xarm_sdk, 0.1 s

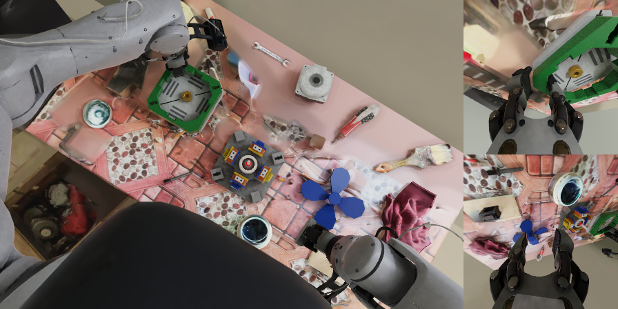R 263 -148 140, 0 29 -96, 0 96 29, 52. L 439 318 43, -1 1 -100, -67 -74 0, 28. Camera 198 8 1078, 13 8 -99, 54 -84 0
right.set_servo_cartesian([263.1, -148.4, 140.1, 163.0, -0.1, -179.8])
right.set_gripper_position(369)
left.set_servo_cartesian([438.8, 317.8, 43.3, -179.9, 0.7, -42.0])
left.set_gripper_position(198)

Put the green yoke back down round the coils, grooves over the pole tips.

right.set_servo_cartesian([263.3, -148.1, 140.3, 163.0, -0.1, -179.7])
right.set_gripper_position(373)
left.set_servo_cartesian([440.8, 316.9, 65.7, -179.8, 0.3, -42.0])
left.set_gripper_position(0)
